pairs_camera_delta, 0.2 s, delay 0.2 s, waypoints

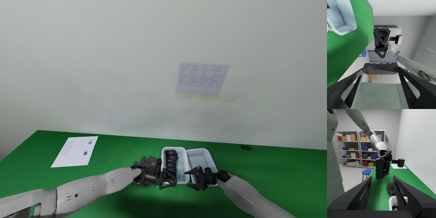R 129 383 603, -99 -7 -15, -7 -66 75, 54. L 46 392 596, 98 17 -9, 8 -76 -65, 85. Base. Camera 985, 2 -76 -65

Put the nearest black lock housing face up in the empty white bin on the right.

R: position x=-8 y=+0 z=-2 rotation rx=+0.3 ry=-0.3 rz=+0.3 grip=+1 | L: position x=-2 y=+4 z=-7 rotation rx=+0.0 ry=+1.5 rz=-1.8 grip=-7 | base forward=-1 left=+0 turn_left=+0.0
